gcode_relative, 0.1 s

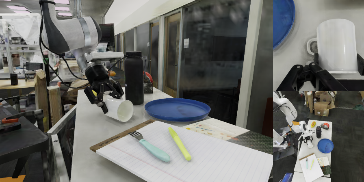R 416 -195 37, 2 -67 -74, -100 -3 -1, 67. Camera 34 -698 238, 68 70 -22, 72 -70 0

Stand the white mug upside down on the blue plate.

G91 G1 X0.3 Y0.3 Z7.8 A0.0 B0.0 C0.0 S26.7
